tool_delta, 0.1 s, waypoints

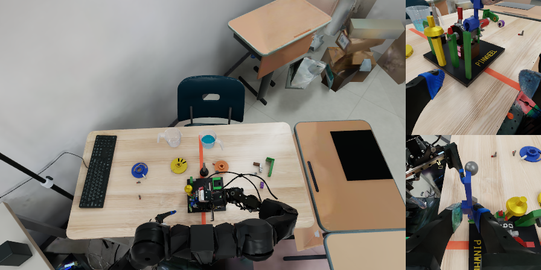R -54 1084 274, -87 48 -4, -5 0 100, 12. L -114 1150 218, 75 14 65, 66 -1 -75, 91. Camera 1242, -1 87 50, 100 2 0

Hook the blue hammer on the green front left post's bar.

R497499501502500502488 L500500500500500500501
